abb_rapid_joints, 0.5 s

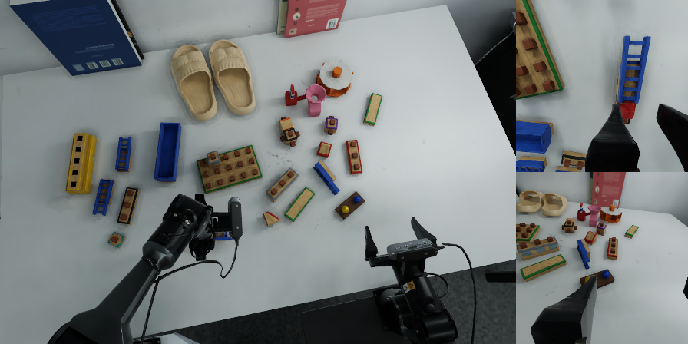R joints -1 0 2 -4 23 -1, 172 -310 122, 92 -7 -38, -3 -99 11, 100. L joints -37 97 -68 1 64 58, 251 110 89, 1 1 -100, -99 13 0, 46. Camera 118 13 930, 29 -6 -96, -19 -98 0
T_ROB_R: MoveAbsJ [-1.1,0.2,2.1,-4.0,22.8,-1.1], vmax, fine, tool0;
T_ROB_R: g_MoveTo 99.8;
T_ROB_L: MoveAbsJ [-37.2,97.5,-67.7,0.9,64.4,58.0], vmax, fine, tool0;
T_ROB_L: g_MoveTo 46.4;

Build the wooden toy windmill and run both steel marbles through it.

T_ROB_L: MoveAbsJ [-27.1,99.8,-70.2,-1.4,61.8,53.2], vmax, fine, tool0;
T_ROB_L: g_MoveTo 47.1;
